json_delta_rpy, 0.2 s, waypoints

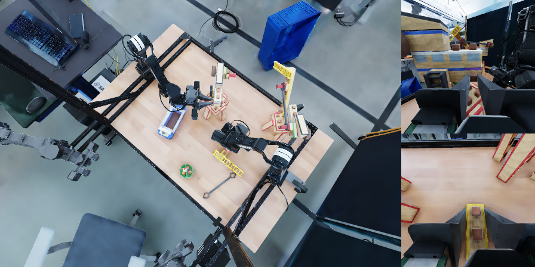R 88 -184 22, 70 1 -71, 1 -100 0, 31. L 59 25 191, 60 -80 2, -80 -60 0, 13. Camera -271 -193 1109, 18 16 -97, 65 -76 0

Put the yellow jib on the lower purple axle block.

{"right": {"position": {"x": -0.6, "y": 5.1, "z": 18.6}, "rotation": {"roll": 4.7, "pitch": 3.0, "yaw": -3.5}, "grip": 0.00}, "left": {"position": {"x": 1.9, "y": 6.9, "z": -0.1}, "rotation": {"roll": 1.7, "pitch": -2.5, "yaw": -9.6}, "grip": 0.00}}
